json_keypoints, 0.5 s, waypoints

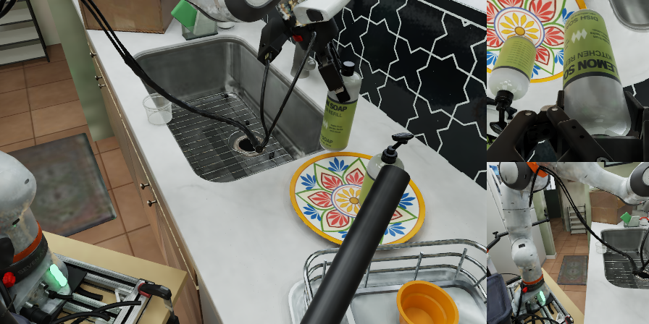R 560 413 462, 49 9 -87, -20 98 -1, 61. Camera 592 -307 884, -24 71 -67, 95 32 0
{"arm": {"points": [500.8, 402.3, 566.2, 567.9, 373.5, 462.8, 551.7, 452.4, 461.6]}}

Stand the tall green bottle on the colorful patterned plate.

{"arm": {"points": [516.2, 342.7, 556.3, 575.4, 320.1, 452.3, 576.4, 361.1, 452.1]}}
